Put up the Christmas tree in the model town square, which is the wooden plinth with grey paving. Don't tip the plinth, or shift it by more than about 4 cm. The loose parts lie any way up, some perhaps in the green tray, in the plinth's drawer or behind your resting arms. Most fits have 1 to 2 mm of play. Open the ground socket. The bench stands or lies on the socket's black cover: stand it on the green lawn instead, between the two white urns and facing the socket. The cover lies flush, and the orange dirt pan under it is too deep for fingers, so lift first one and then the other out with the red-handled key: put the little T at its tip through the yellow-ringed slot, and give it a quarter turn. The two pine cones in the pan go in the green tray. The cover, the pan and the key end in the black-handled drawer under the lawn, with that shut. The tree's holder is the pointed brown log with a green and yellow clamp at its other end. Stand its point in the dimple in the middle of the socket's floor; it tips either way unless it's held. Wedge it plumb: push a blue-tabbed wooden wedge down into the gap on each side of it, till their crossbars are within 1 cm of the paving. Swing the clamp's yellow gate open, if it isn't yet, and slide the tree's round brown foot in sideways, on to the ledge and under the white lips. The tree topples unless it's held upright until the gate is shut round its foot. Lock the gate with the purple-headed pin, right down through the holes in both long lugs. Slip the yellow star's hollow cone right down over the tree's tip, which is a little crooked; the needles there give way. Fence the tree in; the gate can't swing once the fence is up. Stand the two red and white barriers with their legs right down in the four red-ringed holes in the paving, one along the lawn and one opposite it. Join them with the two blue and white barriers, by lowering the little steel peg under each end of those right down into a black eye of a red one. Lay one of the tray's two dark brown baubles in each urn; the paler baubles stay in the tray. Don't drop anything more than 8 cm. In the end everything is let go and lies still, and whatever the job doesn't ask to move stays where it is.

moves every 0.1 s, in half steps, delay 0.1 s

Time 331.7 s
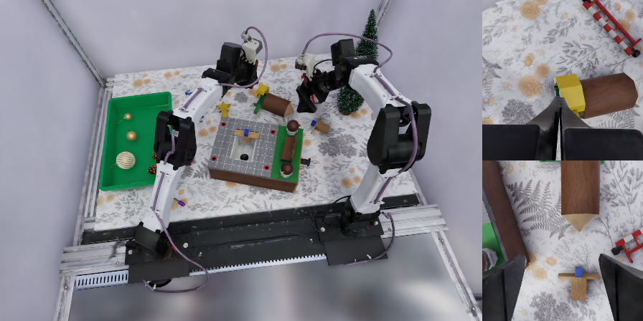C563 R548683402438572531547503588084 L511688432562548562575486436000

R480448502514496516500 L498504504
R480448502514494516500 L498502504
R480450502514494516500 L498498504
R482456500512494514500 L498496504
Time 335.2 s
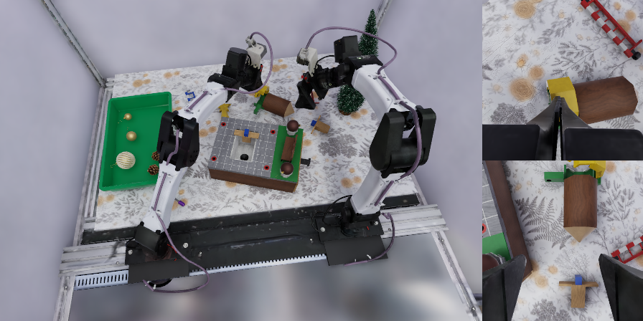C563 R545676403432565534545501589084 L514694431561548563576486437000

L496496469
L495492471
L497492473506502497500
L497498475
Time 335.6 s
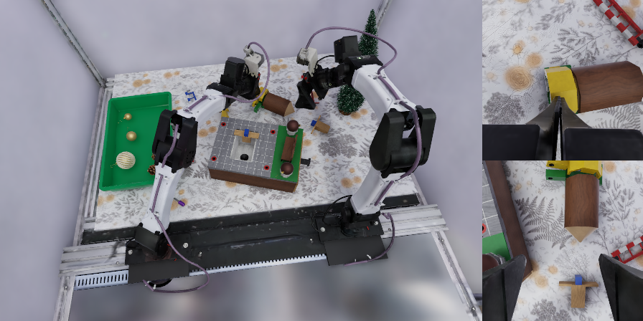C563 R545676403432565534545501589084 L512697427561547564576486437000

L497504475502502498500
L499506478
L500500482
L502488486502502498500
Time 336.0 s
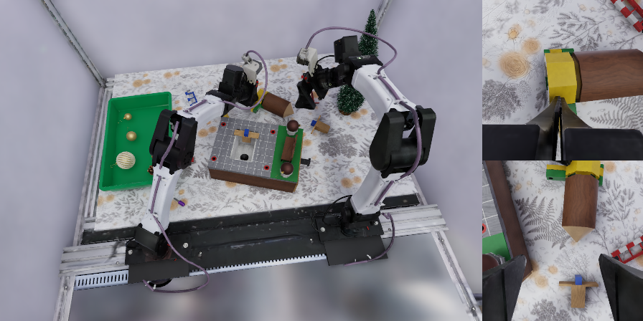C563 R545676403432565534545501589084 L511704423561549562576486437000

L501480488502502500500
L505470493
L503472492
L505472493
L503472492
L505472493
L503472492
L503472492
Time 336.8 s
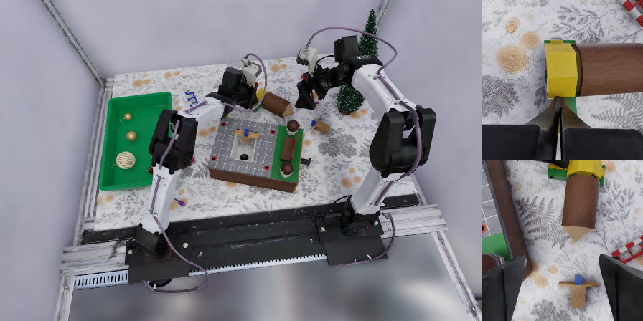C563 R545676403432565534545501589084 L510705423560550562577485437000

L505474495
L506476499
L504486500
hold
